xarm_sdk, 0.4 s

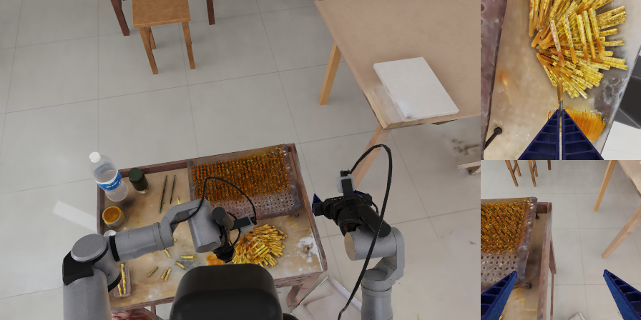R 455 -339 194, 79 11 -60, 13 -99 -1, 103. L 341 -11 71, 6 -23 -97, -93 -37 3, 5. Camera 6 -50 1248, 48 -2 -88, -6 -100 -2
right.set_servo_cartesian([455.2, -338.9, 194.4, -179.4, -53.1, 6.9])
right.set_gripper_position(850)
left.set_servo_cartesian([341.2, -11.4, 71.0, 178.3, -13.5, -68.0])
left.set_gripper_position(41)

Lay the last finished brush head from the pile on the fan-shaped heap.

right.set_servo_cartesian([455.2, -338.9, 194.5, -179.4, -53.1, 6.9])
left.set_servo_cartesian([345.3, -69.1, 61.2, 177.1, -14.6, -58.8])
left.set_gripper_position(5)
